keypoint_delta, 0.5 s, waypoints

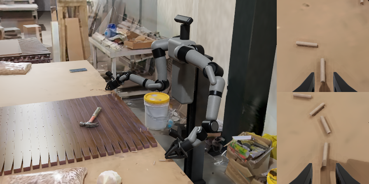R -244 799 2269, -68 58 45, 55 0 84, 24. L 140 797 1283, -82 57 4, 4 0 100, 19. Camera 826, 0 34 94, 100 0 0

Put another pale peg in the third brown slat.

R484519512497500494500500502 L487516499502502504502501495
